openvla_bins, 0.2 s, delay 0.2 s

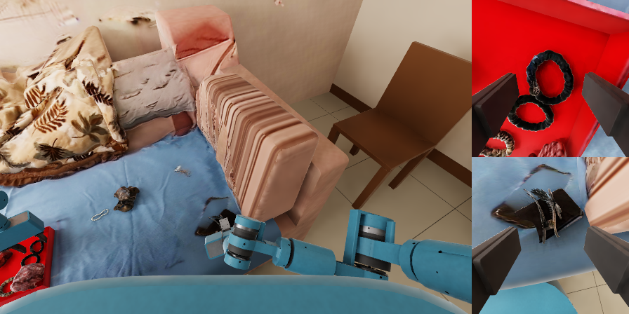R -31 259 777, -12 12 99, 94 -30 15, 59. L -753 326 838, -1 67 74, 82 -41 39, 61. Base. Camera 859, 1 -68 -74

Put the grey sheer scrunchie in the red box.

128 128 128 128 128 128 207 145 105 123 132 138 141 254 128 128 128
